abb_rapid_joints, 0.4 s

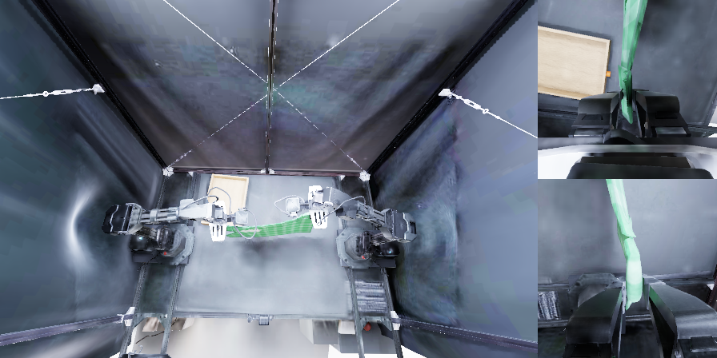R joints -10 -7 -23 -4 115 -14, 61 -174 389, 8 5 -100, 100 5 8, 11. L joints 3 -14 4 2 95 -3, 27 182 296, 3 -6 -100, -99 -10 -3, 9. Camera -213 11 1245, 44 -2 -90, 2 -100 3
T_ROB_R: MoveAbsJ [-10.0,-6.6,-22.7,-4.0,114.6,-14.3], vmax, fine, tool0;
T_ROB_R: g_MoveTo 11.3;
T_ROB_L: MoveAbsJ [3.1,-13.9,4.2,2.3,95.3,-3.5], vmax, fine, tool0;
T_ROB_L: g_MoveTo 8.6;

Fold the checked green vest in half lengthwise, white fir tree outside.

T_ROB_R: MoveAbsJ [-9.5,-6.3,-20.6,-0.7,115.0,-10.5], vmax, fine, tool0;
T_ROB_R: g_MoveTo 0.0;
T_ROB_L: MoveAbsJ [5.4,-11.9,1.0,1.0,99.3,2.0], vmax, fine, tool0;
T_ROB_L: g_MoveTo 0.0;
